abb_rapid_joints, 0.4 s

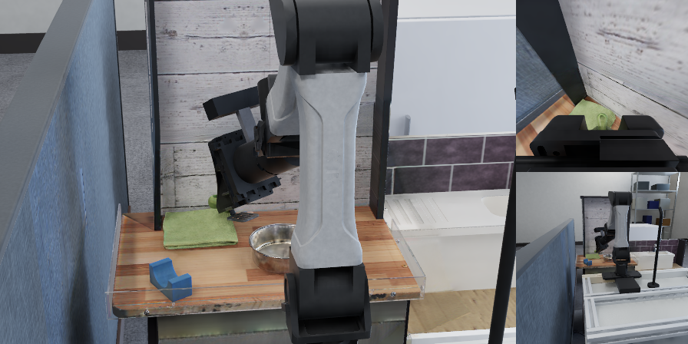R joints 1 97 39 20 -29 -20, 387 79 41, 68 50 -54, 59 -81 -1, 14. Camera -683 144 582, 91 -9 -41, -10 -99 0
MoveAbsJ [1.5,96.7,39.1,19.9,-28.8,-19.9], vmax, fine, tool0;
g_MoveTo 14.3;

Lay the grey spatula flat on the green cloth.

MoveAbsJ [9.3,98.7,39.4,25.9,-20.7,-13.4], vmax, fine, tool0;
g_MoveTo 0.0;
